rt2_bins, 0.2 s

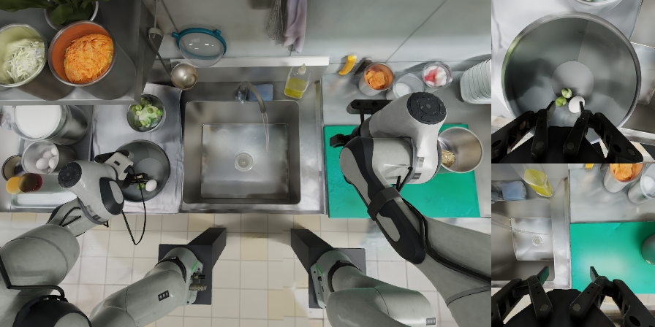R 456 -302 241, 0 1 -100, 0 -100 -1, 88. L 340 476 89, 1 -2 -100, 20 -98 2, 56. Camera 299 0 1018, 12 5 -99, 1 -100 -5

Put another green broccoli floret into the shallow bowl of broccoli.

0 128 128 128 128 128 128 0 128 128 128 128 128 128 93
